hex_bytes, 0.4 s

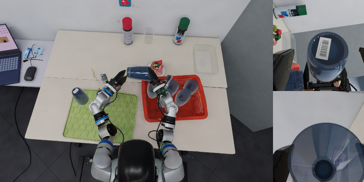R 67 788 441, -49 -12 86, 1 99 14, 76. L -57 796 432, 65 -12 75, -1 -99 -14, 81. Camera 1015, 0 92 39, 100 0 0

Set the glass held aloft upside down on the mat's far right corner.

8008008008008008004376FA8169D07FB7FD7FC008
